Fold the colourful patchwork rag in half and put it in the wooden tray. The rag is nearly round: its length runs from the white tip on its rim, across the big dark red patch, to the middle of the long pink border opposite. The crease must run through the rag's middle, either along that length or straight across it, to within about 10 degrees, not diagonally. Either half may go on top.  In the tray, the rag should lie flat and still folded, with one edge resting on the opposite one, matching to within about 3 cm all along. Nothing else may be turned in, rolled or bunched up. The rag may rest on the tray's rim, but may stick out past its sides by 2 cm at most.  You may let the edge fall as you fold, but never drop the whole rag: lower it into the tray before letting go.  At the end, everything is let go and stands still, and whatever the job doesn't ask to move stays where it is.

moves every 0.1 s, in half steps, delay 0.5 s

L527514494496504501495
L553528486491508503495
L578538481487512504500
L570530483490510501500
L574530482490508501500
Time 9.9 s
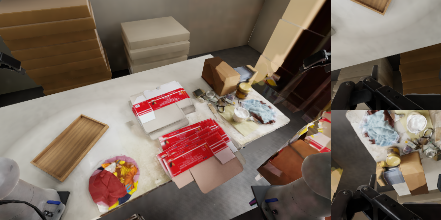C548 R629582371499588547400500498087e613539221 L364583371502588548400503499088e376539220

L580532479489508500500
L590538475486510500500
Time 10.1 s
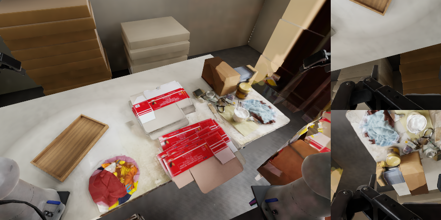C548 R629582371499588547400500498087e613539221 L366586370502589546400501501082e376539220

L573528481489508500500
L574530479489508500491
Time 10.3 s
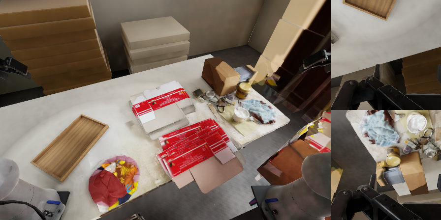C548 R629582371499588547400500498087e613539221 L370588369502590544400500504083e375539220

L577534479487508501491
L590540475484510501492
